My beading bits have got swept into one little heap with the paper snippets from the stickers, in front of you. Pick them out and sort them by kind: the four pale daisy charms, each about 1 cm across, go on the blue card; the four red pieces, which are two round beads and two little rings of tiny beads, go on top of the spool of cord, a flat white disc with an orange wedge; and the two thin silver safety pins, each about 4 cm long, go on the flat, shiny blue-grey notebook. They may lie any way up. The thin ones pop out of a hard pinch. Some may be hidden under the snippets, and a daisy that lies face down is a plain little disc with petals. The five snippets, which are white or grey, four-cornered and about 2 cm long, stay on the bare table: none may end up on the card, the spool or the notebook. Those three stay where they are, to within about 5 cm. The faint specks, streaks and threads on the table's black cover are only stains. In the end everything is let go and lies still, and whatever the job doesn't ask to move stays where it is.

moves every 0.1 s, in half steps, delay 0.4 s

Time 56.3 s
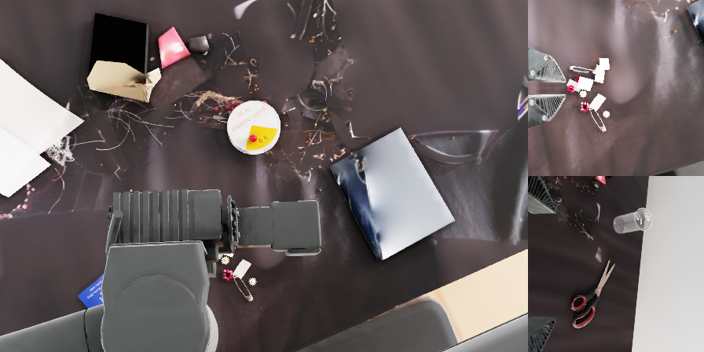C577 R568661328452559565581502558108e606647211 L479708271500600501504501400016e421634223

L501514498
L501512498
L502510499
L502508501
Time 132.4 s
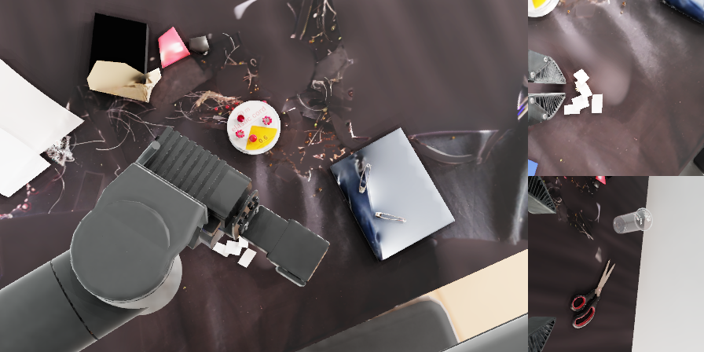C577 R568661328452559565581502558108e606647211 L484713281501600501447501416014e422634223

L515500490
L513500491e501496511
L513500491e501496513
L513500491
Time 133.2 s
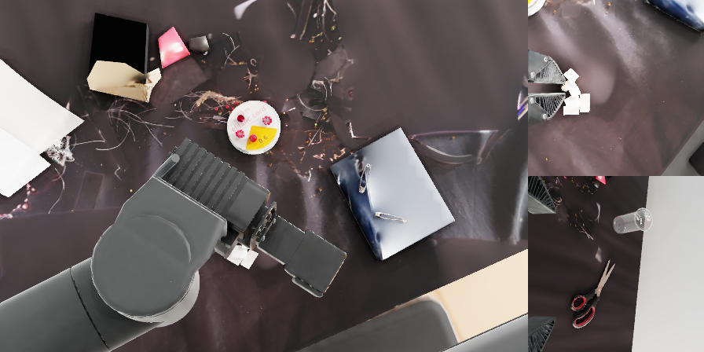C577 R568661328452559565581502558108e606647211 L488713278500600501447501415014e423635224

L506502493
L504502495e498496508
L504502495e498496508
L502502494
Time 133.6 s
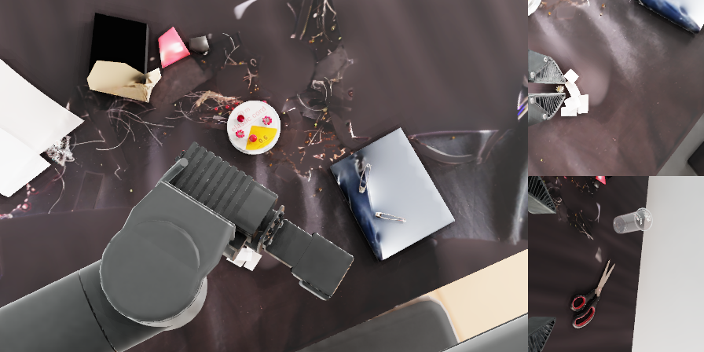C577 R568661328452559565581502558108e606647211 L489713278500600501447501415014e424635225

L502502494
L502502494
L501502496
hold
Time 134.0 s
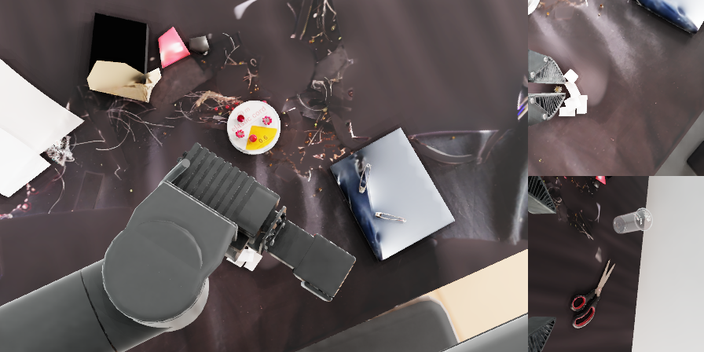C577 R568661328452559565581502558108e606647211 L490713277501600501447501416014e424635225

hold
hold
hold
hold
L501500498500500500494
L501500498500500500494
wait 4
L498492499
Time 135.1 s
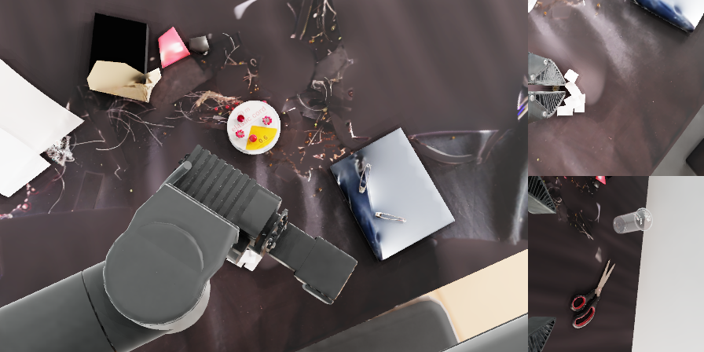C577 R568661328452559565581502558108e606647211 L490713277501600501446501416009e423635225

L498484499
L499462504
L499444510
L500460515
L499482512e495488511
L498494508e497492510
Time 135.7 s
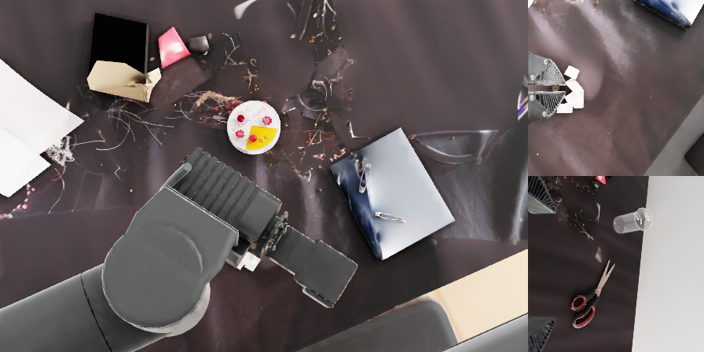C577 R568661328452559565581502558108e606647211 L490710275500600499446499416009e423634225

L497494510
L500494508
L500494508
L498496508
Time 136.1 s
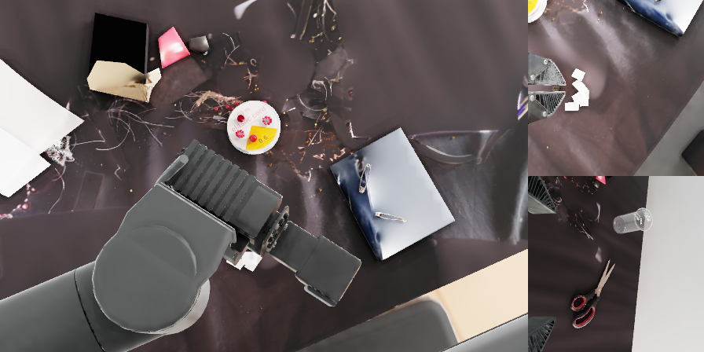C577 R568661328452559565581502558108e606647211 L490706276501600500446500416009e422633226

L499496504
hold
hold
hold
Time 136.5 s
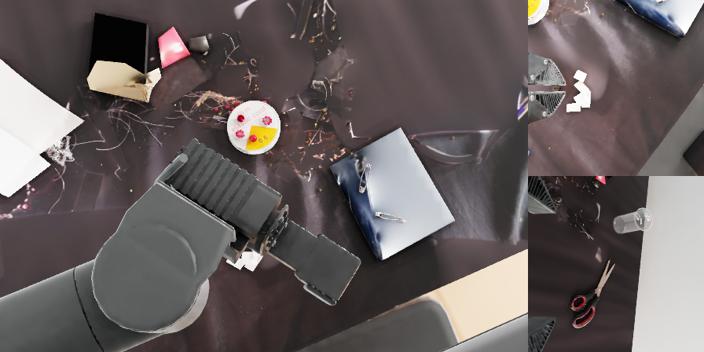C577 R568661328452559565581502558108e606647211 L490705276501600500446501416009e422632227

hold
L479502492
L457504484
L440504475
L437504472
L446504477
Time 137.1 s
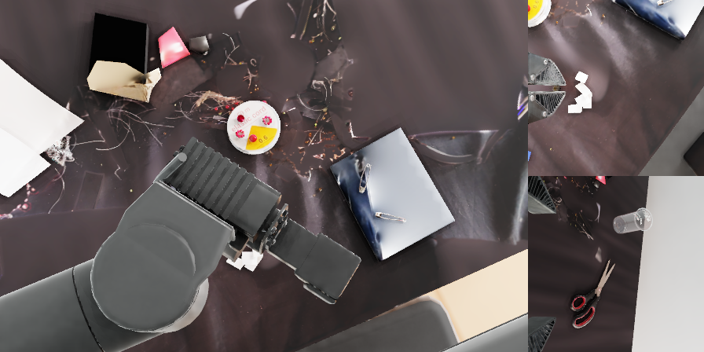C577 R568661328452559565581502558108e606647211 L488705276501600501446501416009e419631225

L447504475
L441504472
L445504475
L446504477
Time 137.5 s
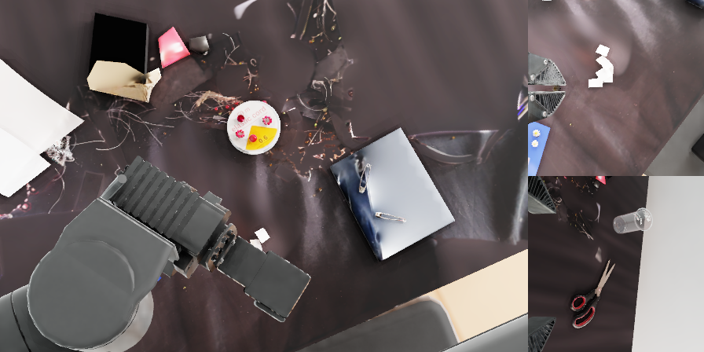C577 R568661328452559565581502558108e606647211 L477706272500600501446501416009e413627219

L446504477
L446504477
L471502486
L478502488
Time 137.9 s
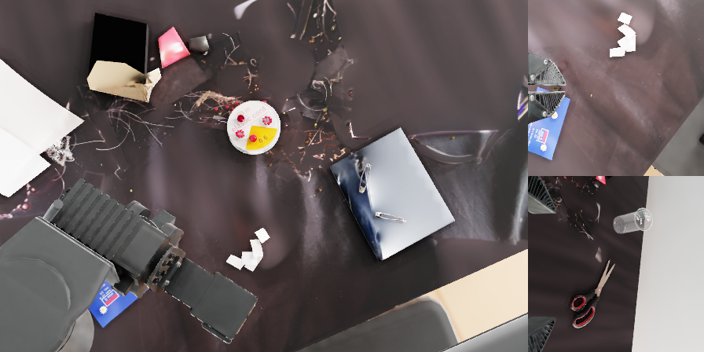C577 R568661328452559565581502558108e606647211 L465706267501600501446501416009e405620210

L478504488
L476504487
L488510492
L497516495
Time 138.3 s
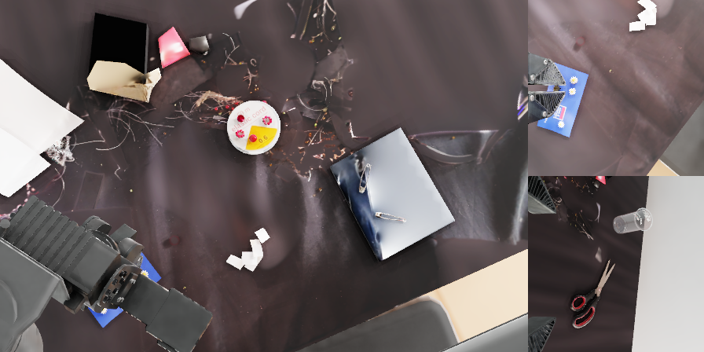C577 R568661328452559565581502558108e606647211 L457707264501600501446501416009e402615204

L501518496
L503516497
L501512496
L501512496
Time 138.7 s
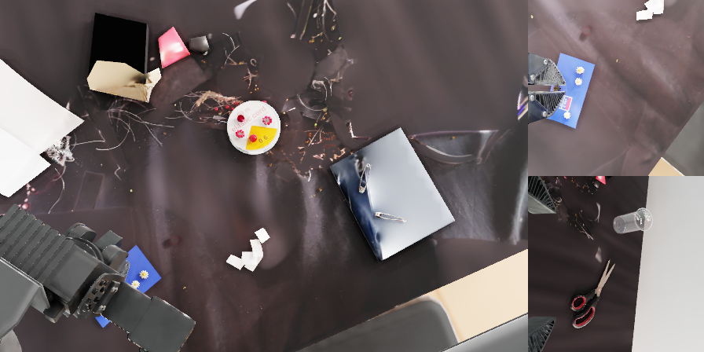C577 R568661328452559565581502558108e606647211 L453708263500600501446501416009e401614202

L503514497
L503514497
L503510497
L501506496
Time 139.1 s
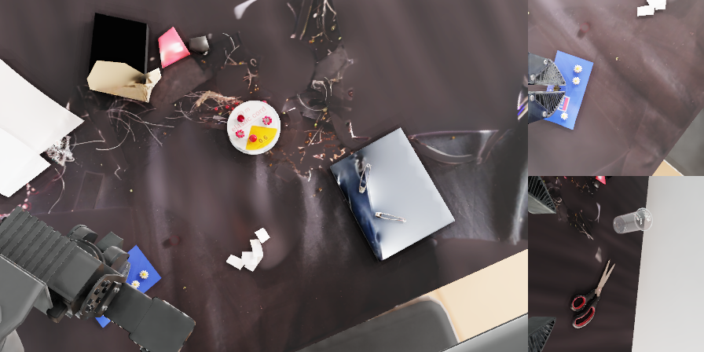C577 R568661328452559565581502558108e606647211 L453710263500600501446501416009e401614202

L503504497
L503504497
L503502497
L501502496
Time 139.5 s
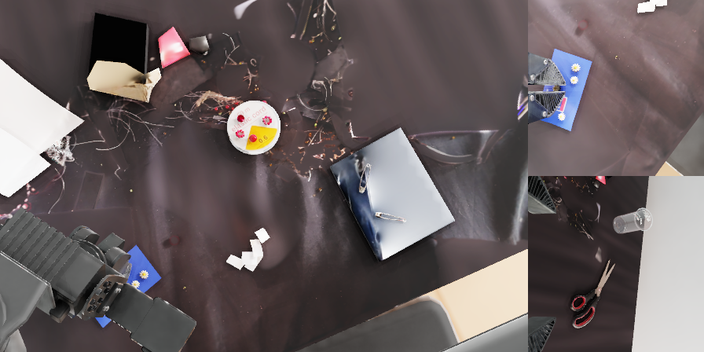C577 R568661328452559565581502558108e606647211 L453712263500600501446501416009e401615203

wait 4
L500500500500500500509
L500500500500500500509
L500500500500500500507
hold
hold
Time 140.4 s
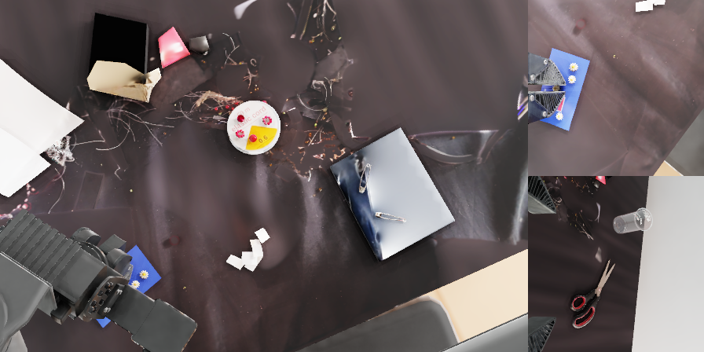C577 R568661328452559565581502558108e606647211 L454712263501600501446501416010e402615203

hold
hold
L500484500
L500466500
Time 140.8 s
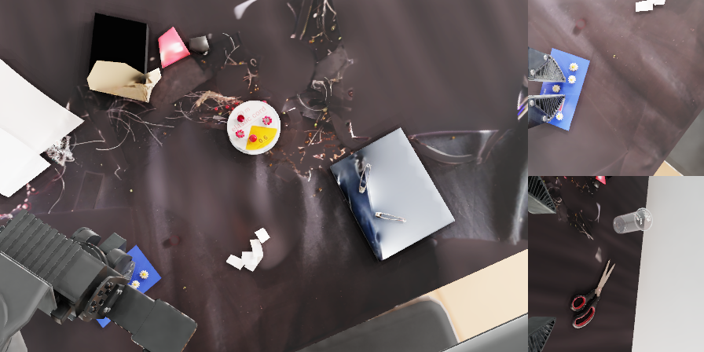C577 R568661328452559565581502558108e606647211 L454712263501600501446501416017e401614202

L489436509
L477416516
L469408523
L471408523
L483444516
L493478511
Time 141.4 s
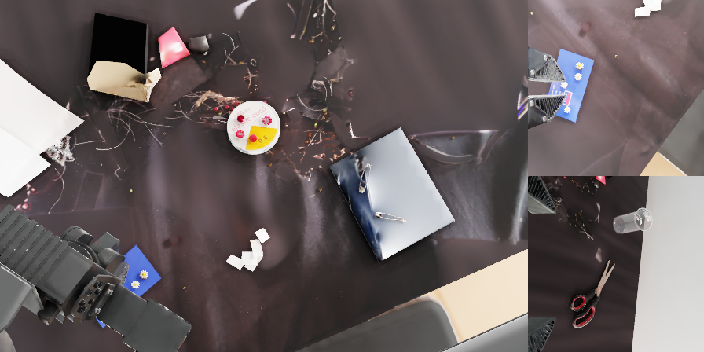C577 R568661328452559565581502558108e606647211 L452702262501600499446500416017e399610201

L502496501
hold
hold
hold
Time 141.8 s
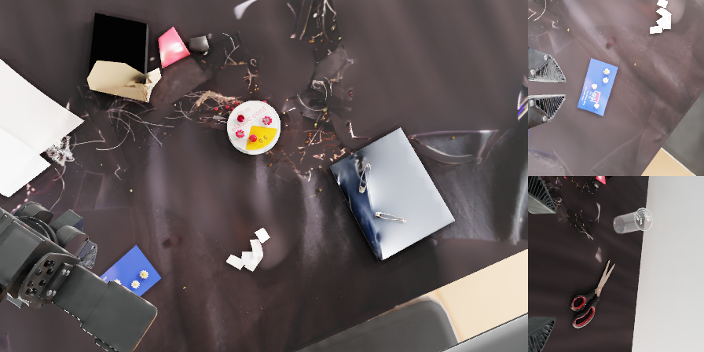C577 R568661328452559565581502558108e606647211 L448690265501600501446501416017e397604199

hold
hold
hold
hold
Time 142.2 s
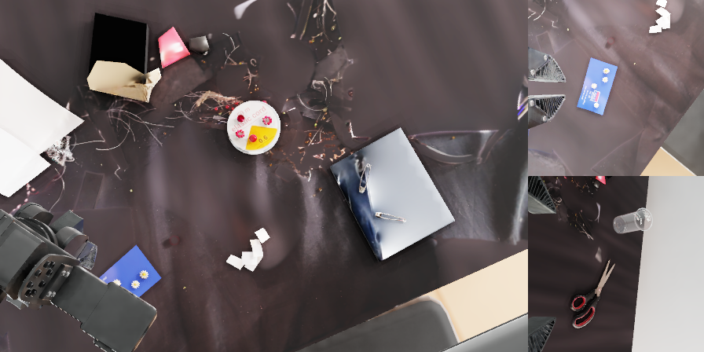C577 R568661328452559565581502558108e606647211 L448690265501600501446501416017e397604199

hold
hold
hold
hold
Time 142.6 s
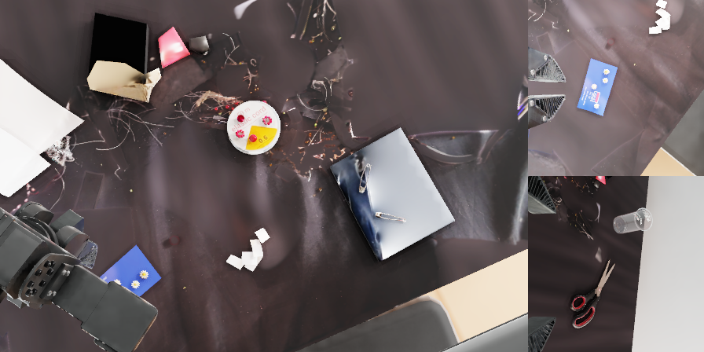C577 R568661328452559565581502558108e606647211 L448690265501600501446501416017e397604199

hold
hold
hold
hold
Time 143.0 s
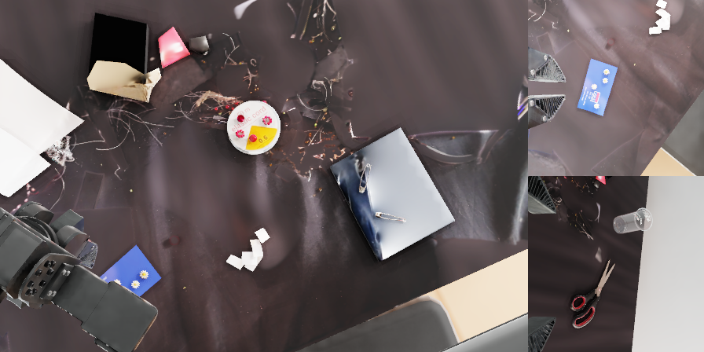C577 R568661328452559565581502558108e606647211 L448690265501600501446501416017e397604199

done
